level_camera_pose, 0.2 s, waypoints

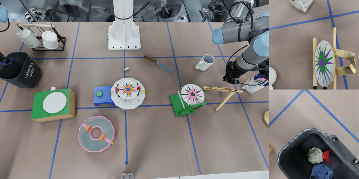R -681 608 443, 0 100 -1, -74 1 67, 28. L 543 618 361, 19 98 8, -11 10 -99, 12. Camera 823, 4 91 42, 100 -4 0
R330652361500600499426501567028 L636655340519598508489510401012

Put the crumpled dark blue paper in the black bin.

R330652361500600500425500566056 L636655340520598507489509401013
